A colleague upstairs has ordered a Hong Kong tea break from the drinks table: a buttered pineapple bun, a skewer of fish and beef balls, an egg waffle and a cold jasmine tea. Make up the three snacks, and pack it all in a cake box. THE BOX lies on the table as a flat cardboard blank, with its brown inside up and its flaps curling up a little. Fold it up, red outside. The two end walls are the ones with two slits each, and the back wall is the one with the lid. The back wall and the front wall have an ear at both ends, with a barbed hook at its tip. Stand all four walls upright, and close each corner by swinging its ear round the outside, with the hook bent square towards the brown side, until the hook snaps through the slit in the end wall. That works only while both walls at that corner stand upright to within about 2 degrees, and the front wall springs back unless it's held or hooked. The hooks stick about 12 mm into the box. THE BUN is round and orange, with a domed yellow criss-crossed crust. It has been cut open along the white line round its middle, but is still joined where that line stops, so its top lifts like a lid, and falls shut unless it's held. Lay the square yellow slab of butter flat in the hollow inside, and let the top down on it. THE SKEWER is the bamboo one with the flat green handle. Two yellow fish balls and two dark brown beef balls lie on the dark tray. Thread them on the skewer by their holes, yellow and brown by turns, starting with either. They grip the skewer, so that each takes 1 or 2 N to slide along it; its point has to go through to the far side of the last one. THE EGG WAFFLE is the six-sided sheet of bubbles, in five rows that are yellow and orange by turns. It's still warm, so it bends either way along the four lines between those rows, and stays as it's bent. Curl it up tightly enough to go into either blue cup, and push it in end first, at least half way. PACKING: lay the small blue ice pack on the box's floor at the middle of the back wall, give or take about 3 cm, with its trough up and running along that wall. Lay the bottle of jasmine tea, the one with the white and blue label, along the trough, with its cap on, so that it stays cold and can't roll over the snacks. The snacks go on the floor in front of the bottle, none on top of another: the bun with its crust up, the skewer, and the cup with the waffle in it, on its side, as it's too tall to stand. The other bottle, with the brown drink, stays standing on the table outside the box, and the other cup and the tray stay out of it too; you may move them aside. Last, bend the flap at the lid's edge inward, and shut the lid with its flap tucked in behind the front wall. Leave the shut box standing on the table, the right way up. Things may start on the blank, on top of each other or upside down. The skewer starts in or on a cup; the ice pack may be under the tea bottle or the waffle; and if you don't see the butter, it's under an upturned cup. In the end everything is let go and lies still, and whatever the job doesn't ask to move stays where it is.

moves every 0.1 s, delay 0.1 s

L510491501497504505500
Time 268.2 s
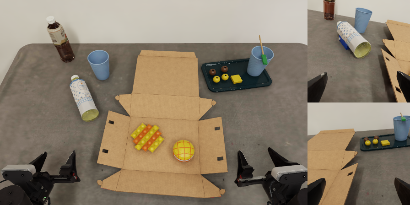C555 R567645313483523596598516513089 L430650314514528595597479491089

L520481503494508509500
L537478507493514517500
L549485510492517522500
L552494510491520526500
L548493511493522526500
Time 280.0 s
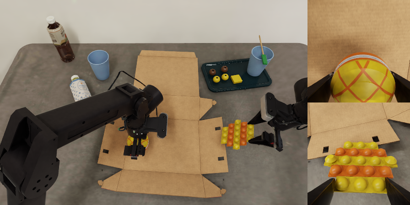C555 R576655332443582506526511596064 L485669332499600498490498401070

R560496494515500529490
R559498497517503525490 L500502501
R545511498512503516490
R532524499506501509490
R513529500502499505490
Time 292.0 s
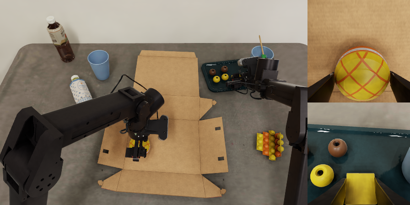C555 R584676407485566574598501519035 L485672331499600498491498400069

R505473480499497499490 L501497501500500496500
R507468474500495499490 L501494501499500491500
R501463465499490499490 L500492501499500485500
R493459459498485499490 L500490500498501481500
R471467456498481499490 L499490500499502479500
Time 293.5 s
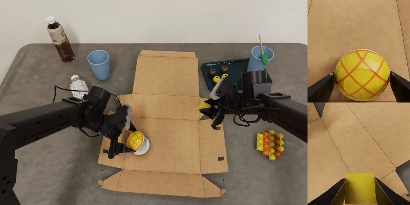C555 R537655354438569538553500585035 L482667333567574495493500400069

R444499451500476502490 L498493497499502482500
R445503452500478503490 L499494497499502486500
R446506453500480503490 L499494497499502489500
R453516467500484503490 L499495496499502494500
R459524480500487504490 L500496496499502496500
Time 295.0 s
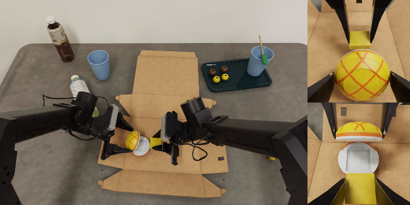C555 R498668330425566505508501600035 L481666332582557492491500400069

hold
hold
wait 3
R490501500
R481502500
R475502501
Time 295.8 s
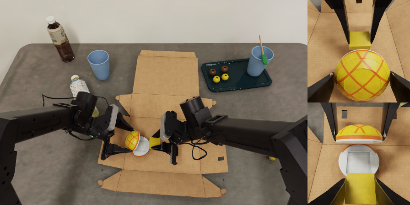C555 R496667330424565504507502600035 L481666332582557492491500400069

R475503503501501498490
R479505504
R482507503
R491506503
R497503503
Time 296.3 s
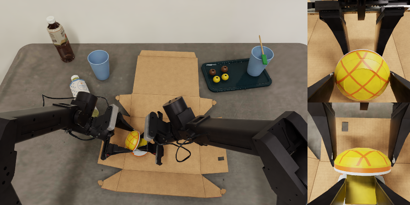C555 R486668330425566504506502600035 L481666332582557492490500400069

R500504502
R500506502
R500508502
R500510501
R500508501
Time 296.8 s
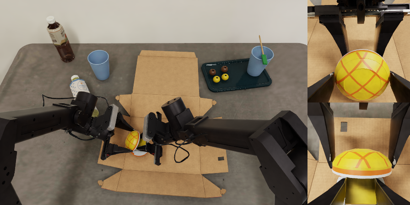C555 R486670330425566504507501600035 L481666332582557492491500400069

R500505501
R500503501
R501504501
R501504501
R500503501
R500503501
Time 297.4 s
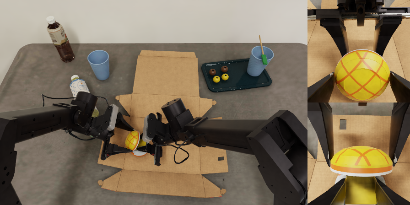C555 R486670330425566505507501600035 L481666332582557492490500400069

hold
hold
hold
hold
R500500500500500500514
R500500500500500500511
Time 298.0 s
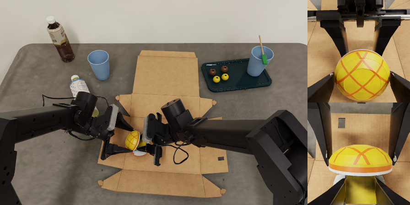C555 R486671331425566505508501600036 L481666332582557492490500400069

R500500500500500500508
hold
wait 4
R505496499
R510492499
R517485499
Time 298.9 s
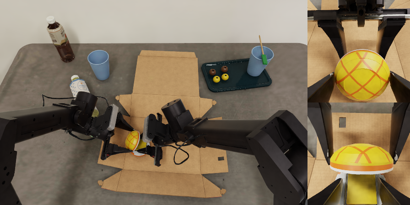C555 R487671330425566505508501600045 L481666332582557492490500400069

R521480499
R525475497 L502500500500500506500
R529471496 L503500500501499511500
R534481497499500497500 L504503500502499519500
R538494498500502494500 L504506501502498524500
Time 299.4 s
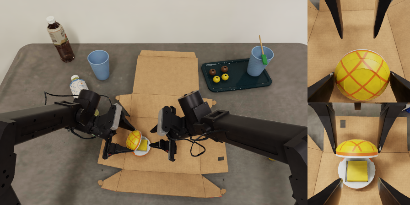C555 R498660331426567507509500600045 L482665332577563492490500401069

R550502499500506486500 L503509500501498526500
R560502502501509481500 L501509500501498527500
R568501504501510475512 L499510500501498525500
R572504503500510471512 L498511500501498523500
R574503502497509467516 L497510500500497518500
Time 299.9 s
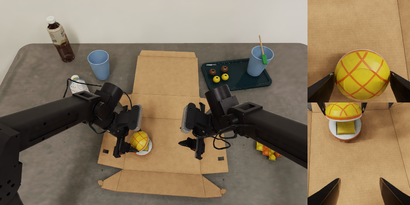C555 R520659332443581515520496598050 L485666332553585494489500401069

R574501502496508466510 L496508500500498514500
R574502500493506465514 L496506500501498509500
R575503499490505465509 L495504500501499506500
R575503499487503467513 L496503501501499504500
R575503498486501469509 L496502501501499503500
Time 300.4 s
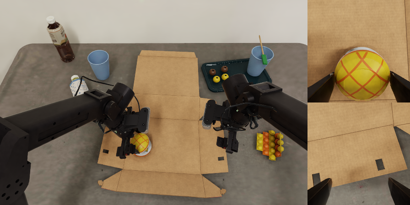C555 R556660335499599512529489595074 L485669332539592495490499401069

R567508497486499475505 L497502502
R560511497487498479500 L497502502
R543518497489498486500 L498502501
R530522498492498490500 L498501501
R514514499495499495500
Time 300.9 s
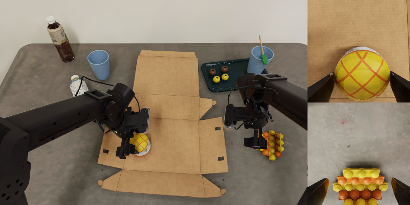C555 R582667335533594494527497596081 L485669332537593496491499400069

R506504498498499498500
R502498498
R502498498
R502498497
R502498497
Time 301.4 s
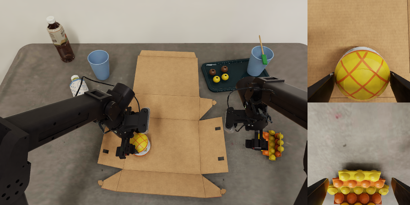C555 R585670335535593492526498597081 L484669332536593496491499400069

R501498497
R500499497
hold
hold
hold
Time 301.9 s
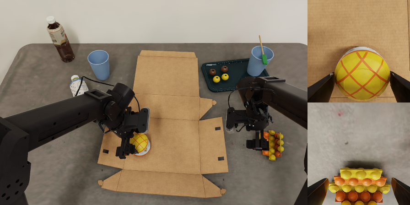C555 R585669335535593492526499597081 L484669332536593496491499400069

hold
R505510500500502499500 L500500500500500500521
R509520499499504499500 L501500500500500500521
R510521500500503500500 L501500500500500500513
R507516501 L500500500
R503508503501501500473 L496491500
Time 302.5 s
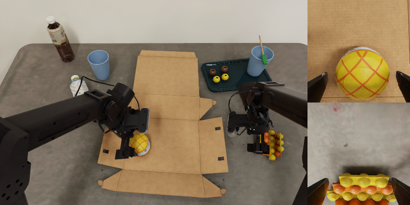C555 R587675333536593489529501596081 L484669332536593496491499400088

R500504503501500500473 L493482500
R499501502503500507483 L490475500
R499499502505500515490 L490473499
R498499503507500525490 L485475505497492502500
R496499503509499530491 L481476512496484503500
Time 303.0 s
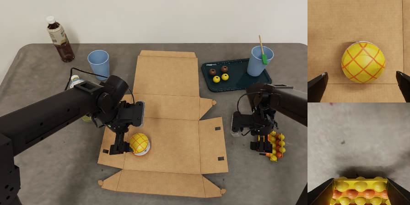C555 R589676333525596492530500595064 L481660333536593497493500400088

R495499503510498533490 L472484522494471505500
R495498504510498533490 L465491527493464506500
R495498504510498534490 L463496529493460506500
R495498503511498534490 L465499527493459506500
R495497503511497534490 L469499526494458505500
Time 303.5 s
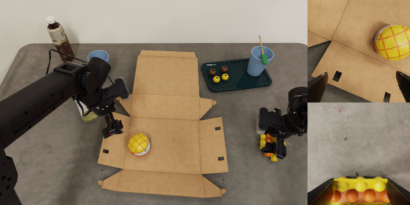C555 R590675333481598505531502595064 L468654343529595505534494406088

R496497503511497533490 L470500526495458505500
R496496503510498528490 L470500525496458504500
R496496502509498524490 L470500524497457504500
R496496502508498521490 L469499525498457503500
R498495501508498520490 L469499526499457503500
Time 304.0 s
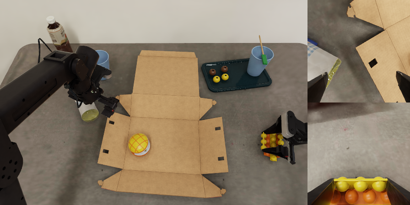C555 R591674333436575518530503595064 L452654356514598515588494453088

R498496501505499513490 L467500527500457503500
R498498501503499506490 L466501527501457503500
R497499502 L463503529502458503500
R498499502 L462505531503459502500
R498500502 L470512525503467502500
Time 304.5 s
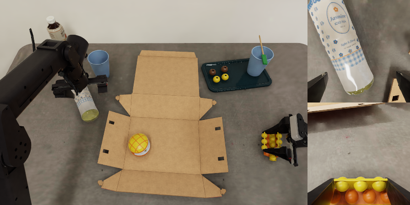C555 R591673333427565520528502596064 L438654369499598521599497516088

R498500502 L478519518502474502500
R498500502 L489514510501486502500
L494505506501494502500
L497499504
L497499503
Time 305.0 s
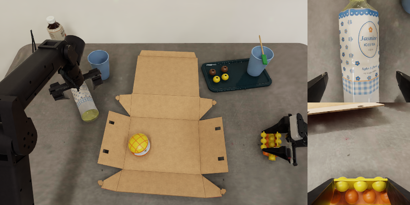C555 R590673333426564521528502596064 L432659374492597521590498543088

L497501501
L497501501
L498501501
hold
hold
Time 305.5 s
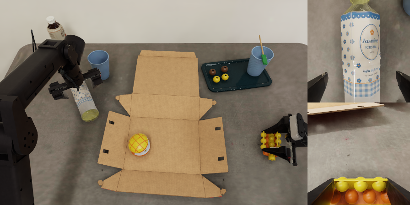C555 R590673334426564521528502596064 L431659374491597521590499543088

hold
hold
R500500500501500500519 L499516503
R500500500501500500519 L497533506
R504488497499500500513 L497540506
